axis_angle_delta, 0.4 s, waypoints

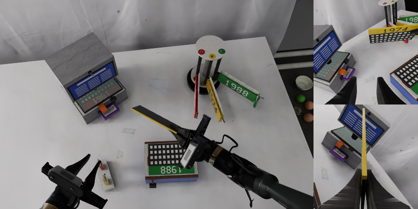R 308 -61 215, 70 70 -16, 65 -53 54, 4. L 211 161 291, 80 -46 -37, -57 -78 -25, 24. Camera 3 7 944, 47 -3 -88, -11 -99 -2

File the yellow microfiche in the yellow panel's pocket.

right position: 4.5 -9.3 0.3; rotation: 0.53 0.29 -0.80 30.1; gripper: 0.0
left position: 0.3 0.1 0.9; rotation: -0.94 0.15 0.30 14.5; gripper: 2.5
